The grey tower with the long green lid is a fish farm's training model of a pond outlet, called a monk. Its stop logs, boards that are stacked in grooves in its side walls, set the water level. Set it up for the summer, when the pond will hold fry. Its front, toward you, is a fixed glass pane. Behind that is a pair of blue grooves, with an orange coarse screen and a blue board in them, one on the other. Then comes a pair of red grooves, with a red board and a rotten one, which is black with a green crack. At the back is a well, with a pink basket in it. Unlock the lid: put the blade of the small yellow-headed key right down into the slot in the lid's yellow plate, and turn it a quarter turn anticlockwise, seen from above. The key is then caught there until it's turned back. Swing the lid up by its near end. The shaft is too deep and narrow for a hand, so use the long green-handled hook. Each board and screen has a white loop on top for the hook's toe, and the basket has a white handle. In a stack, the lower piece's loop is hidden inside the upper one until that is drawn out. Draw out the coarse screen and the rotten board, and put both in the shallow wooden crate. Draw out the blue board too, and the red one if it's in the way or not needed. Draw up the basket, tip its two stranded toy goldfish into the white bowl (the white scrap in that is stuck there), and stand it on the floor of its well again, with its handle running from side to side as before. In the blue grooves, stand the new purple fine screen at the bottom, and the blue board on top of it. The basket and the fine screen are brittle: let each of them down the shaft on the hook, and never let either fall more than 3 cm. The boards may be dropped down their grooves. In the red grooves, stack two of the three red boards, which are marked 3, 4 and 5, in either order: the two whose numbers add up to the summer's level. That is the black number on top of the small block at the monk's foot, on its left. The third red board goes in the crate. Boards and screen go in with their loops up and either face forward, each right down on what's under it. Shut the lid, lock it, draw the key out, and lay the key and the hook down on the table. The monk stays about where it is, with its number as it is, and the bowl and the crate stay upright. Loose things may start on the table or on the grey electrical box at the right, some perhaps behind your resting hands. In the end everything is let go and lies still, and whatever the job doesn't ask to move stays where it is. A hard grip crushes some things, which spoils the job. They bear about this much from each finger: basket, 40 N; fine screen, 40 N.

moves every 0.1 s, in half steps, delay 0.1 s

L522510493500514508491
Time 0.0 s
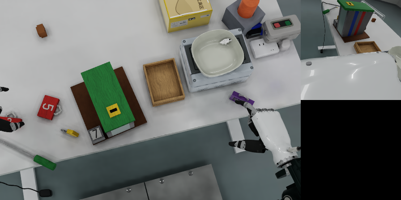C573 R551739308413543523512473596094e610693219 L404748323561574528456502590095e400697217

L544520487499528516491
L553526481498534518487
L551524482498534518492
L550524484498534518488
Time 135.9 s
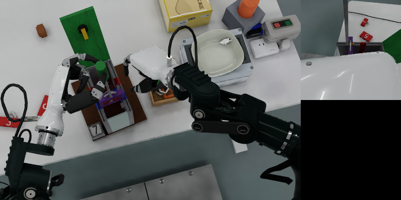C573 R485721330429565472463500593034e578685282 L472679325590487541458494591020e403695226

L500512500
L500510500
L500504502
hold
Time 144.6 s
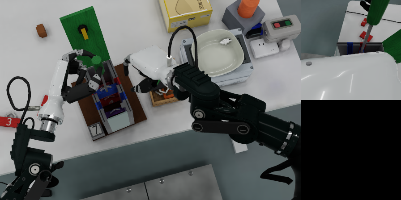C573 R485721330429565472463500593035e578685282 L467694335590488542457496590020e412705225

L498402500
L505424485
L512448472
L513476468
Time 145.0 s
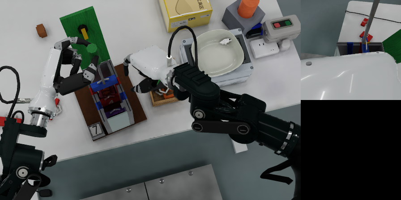C573 R485721330429565472463500593035e578685282 L468678333590487542458495590020e409700229

L510490472
L509500477
L508504483e481484494
L505502487e479480495
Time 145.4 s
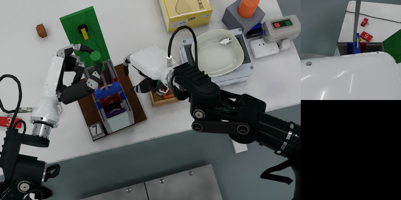C573 R485721330429565472463500593035e578685282 L470676328590487542458495590020e408700227

L500502490
L504504491
L504510491
L504510491
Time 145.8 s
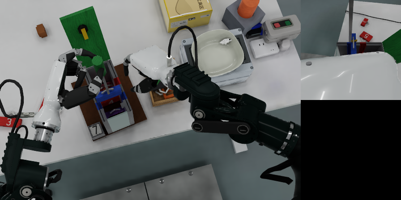C573 R485721330429565472463500593035e578685282 L471676326590487542458495590020e405698226

L502508492
L501504496e492492498
Le492490500
hold
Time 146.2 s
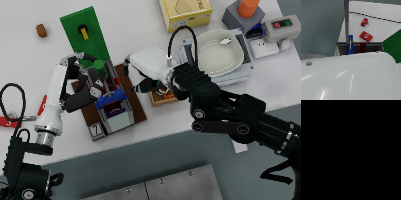C573 R485721330429565472463500593035e578685282 L471678325590487542457495590020e405698225

hold
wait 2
L502502498
L504504499
L502508498
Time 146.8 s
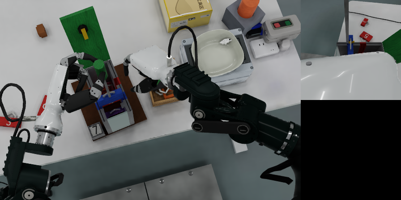C573 R485721330429565472463500593035e578685282 L471678325590487542457495590020e404697225

L502512500
L502516500
L500516500
L500510500
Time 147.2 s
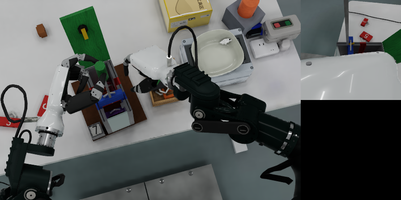C573 R485721330429565472463500593035e578685282 L472679325590487542458494590020e405698225

L500506500
hold
hold
L502518500
L502532500
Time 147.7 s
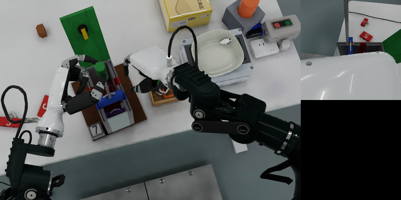C573 R485721330429565472463500593035e578685282 L472681325590487541458494590020e405699224

L500558500
L498572500
L498554500
L500552500498498500490e521530480
